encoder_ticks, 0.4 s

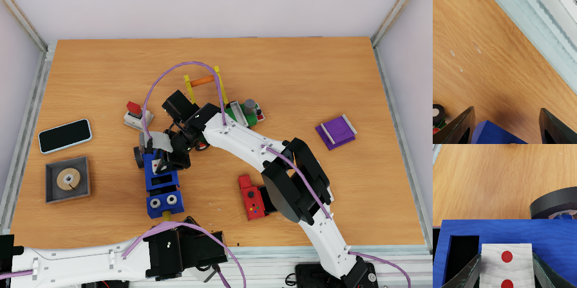R joints 45 135 109 -44 -42 -42, 283 144 71, -30 65 -70, 95 19 -23, 36. L joints -81 84 52 -51 -19 57, 99 59 81, 35 -7 -94, -65 70 -29, 52. Camera 0 -3 863, 40 -1 -92, -1 -100 1
2557,3579,3286,1550,1569,1567,36,1131,2998,2637,1473,1830,2694,52

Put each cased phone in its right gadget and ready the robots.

2546,3524,3310,1563,1465,1648,25,1128,2966,2613,1513,1821,2654,52
